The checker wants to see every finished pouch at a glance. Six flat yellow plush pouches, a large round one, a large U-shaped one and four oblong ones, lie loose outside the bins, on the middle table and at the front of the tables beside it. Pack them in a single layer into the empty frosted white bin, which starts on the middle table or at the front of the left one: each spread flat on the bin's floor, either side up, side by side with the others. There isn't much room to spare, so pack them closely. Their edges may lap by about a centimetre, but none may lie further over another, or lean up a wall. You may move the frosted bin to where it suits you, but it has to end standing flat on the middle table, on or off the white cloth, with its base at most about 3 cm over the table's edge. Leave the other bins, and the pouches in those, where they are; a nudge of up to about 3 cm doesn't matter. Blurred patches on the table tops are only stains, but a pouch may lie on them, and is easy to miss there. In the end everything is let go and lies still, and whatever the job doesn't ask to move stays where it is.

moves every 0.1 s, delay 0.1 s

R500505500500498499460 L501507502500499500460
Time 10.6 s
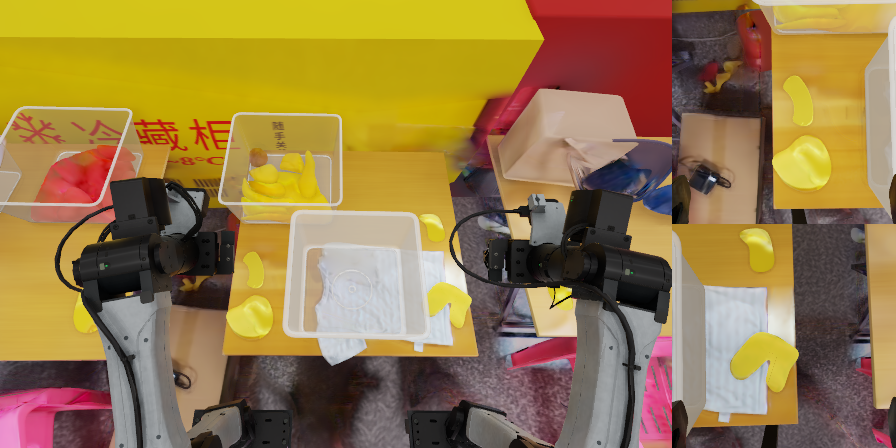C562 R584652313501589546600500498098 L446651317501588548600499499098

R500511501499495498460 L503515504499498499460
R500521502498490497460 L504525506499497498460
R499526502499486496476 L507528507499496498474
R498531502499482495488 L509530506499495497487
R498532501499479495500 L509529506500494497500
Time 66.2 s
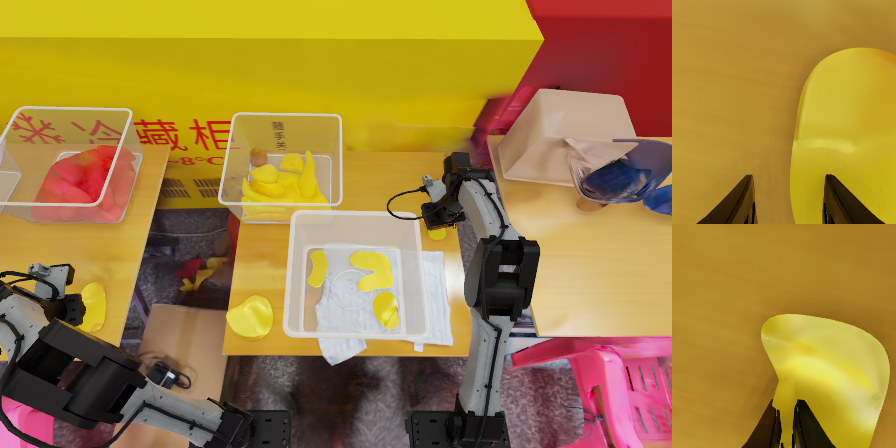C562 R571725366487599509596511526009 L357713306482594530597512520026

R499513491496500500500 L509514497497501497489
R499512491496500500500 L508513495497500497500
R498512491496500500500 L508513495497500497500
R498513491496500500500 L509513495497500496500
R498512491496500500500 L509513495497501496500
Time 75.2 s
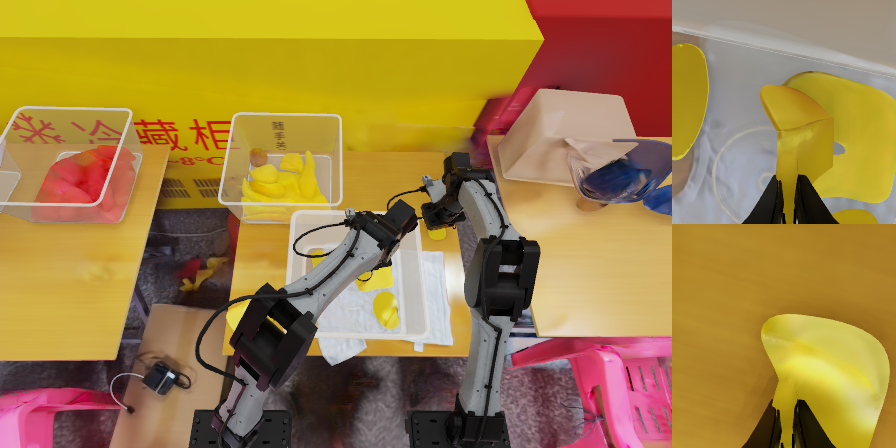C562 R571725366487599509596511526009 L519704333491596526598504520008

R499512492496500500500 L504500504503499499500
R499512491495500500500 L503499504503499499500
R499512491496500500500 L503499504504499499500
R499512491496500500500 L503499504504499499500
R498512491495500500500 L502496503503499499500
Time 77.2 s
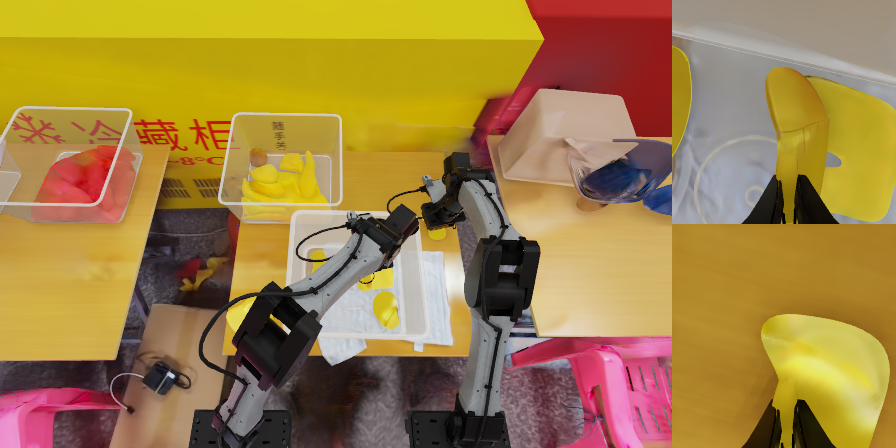C562 R571725366487599509596511526009 L520707334492595529598502522008

R499512491496500500500 L500500500
R498512491496500500500
R498512491495500500500
R499513491495500500500
R499512491496500500500 L493496499
R499512492496500500500 L485492498
R498512491495500500500 L475500496
R498512491495500500500 L468512495
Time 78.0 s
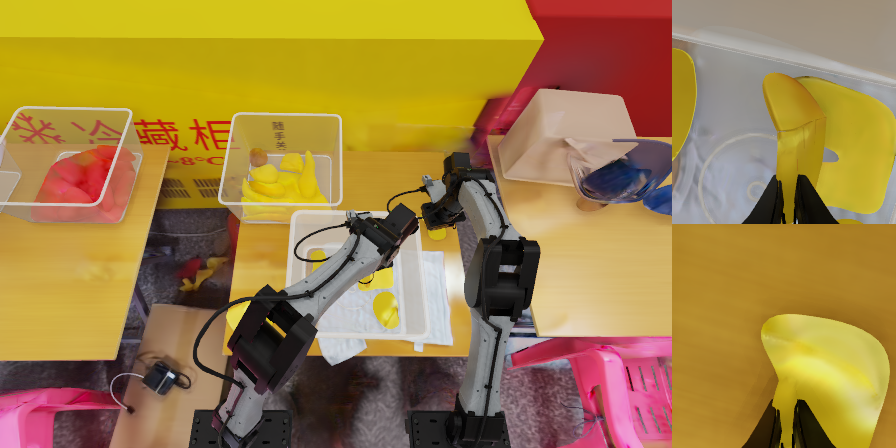C562 R571725366487599509596511526009 L519705334493595531598500521008

R499512491496500500500 L462524495497500502500
R499512492496500500500 L463528494496500503500
R499512491495500500500 L473523494496501503500
R498512491496500500500 L481520494496501502500
R498512491496500500500 L485519496497501500500
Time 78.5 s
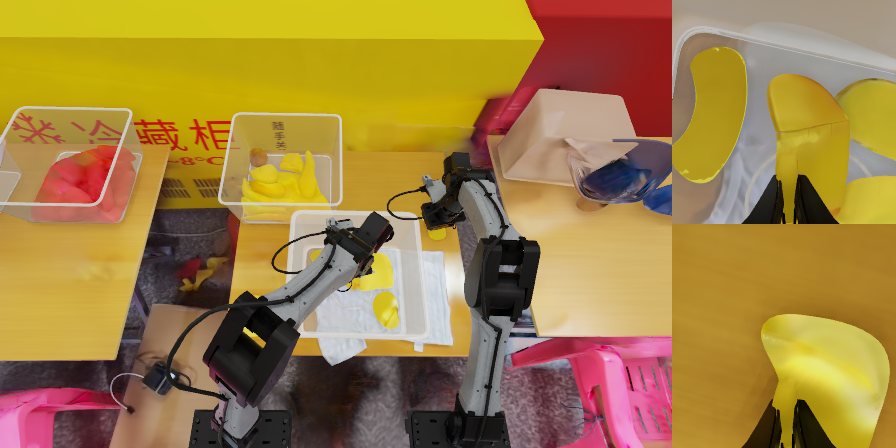C562 R571725366487599509596511526009 L509711332492595532598501521008

R499513491495500500500 L485519496497500500500
R499513491495500500500 L486518496496500501500
R499512491496500500500 L489516496496500500500
R498512491496500500500 L491513496496500500500
R499513491495500500500 L492514496496500500500
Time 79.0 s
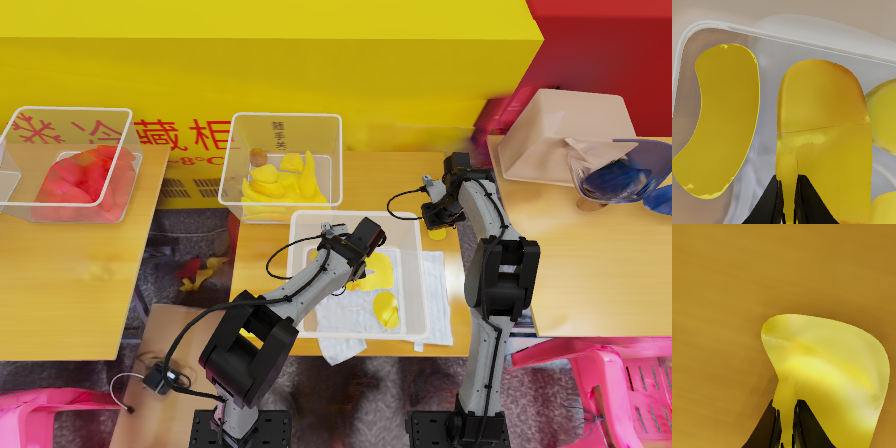C562 R571725366487599509596511526009 L506715332492594532598501520008

R499513491495500500500 L493514496496499500500
R499512491496500500500 L493516496496499500500
R499512491496500500500 L493516496496499500500
R499512491495500500500 L493515496496499500500
R499512491495500500500 L493513496496499501500
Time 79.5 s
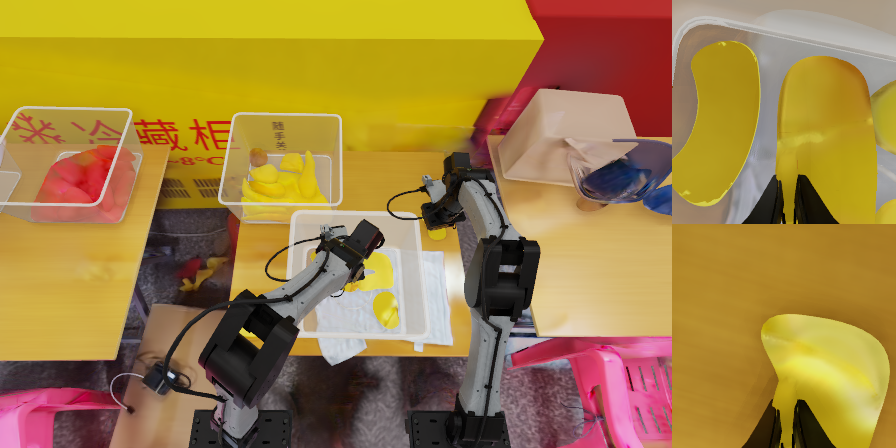C562 R571725366487599509596511526009 L506717332493594533598501520008

R498512491496500500500 L493512496495499501500
R499512492496500500500 L493512496495499501500
R499512491495500500500 L493512496496499501500
R499512491496500500500 L494512496496499501500
R499512491496500500500 L496510496496500501500
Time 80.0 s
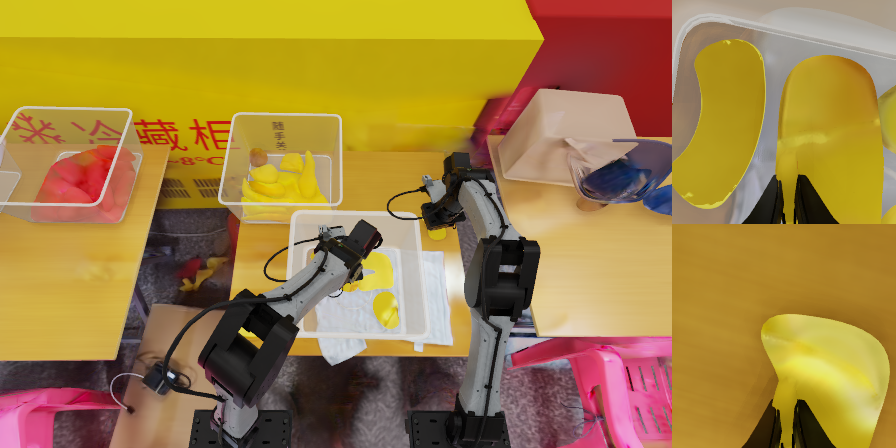C562 R571725366487599509596511526009 L505718331493595532598501521008

R499513491495500500500 L498507498
R498512491495500500500 L499507498
R499512491496500500500 L499505498
R499512492496500500500 L499503499
R499513491495500500500
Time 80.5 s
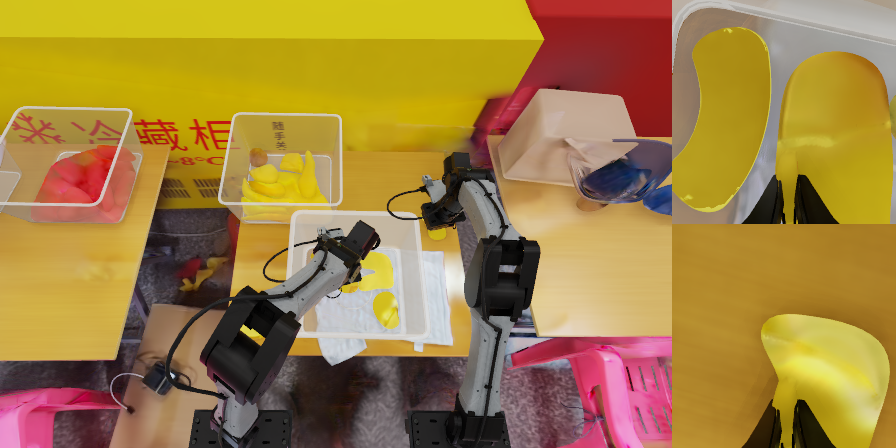C562 R571725366487599509596511526009 L504720331493595529598501521008

R499512491496500500500
R499506490496500500500 L499500500500500500510
R499500489496501499500 L499499499500500500510
R499485488498501499500 L500497499500500500506
R499470487499502499500 L500494498
